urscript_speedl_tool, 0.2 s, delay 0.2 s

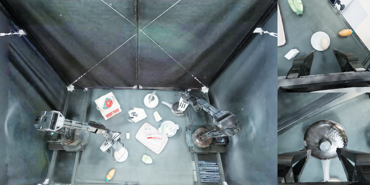R 328 1161 463, 0 100 0, -45 0 -89, 53. L -160 1167 142, 26 87 -42, -66 -16 -73, 61. Camera 1246, 0 89 45, 100 0 0

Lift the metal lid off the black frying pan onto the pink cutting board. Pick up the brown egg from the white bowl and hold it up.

speedl(in_tool([-0.004, -0.001, 0.021, 0.00, 0.00, 0.00]), a=5) # right
rq_move(46) # right
speedl(in_tool([0.001, 0.003, 0.059, -0.04, -0.04, 0.04]), a=5) # left
rq_move(0) # left
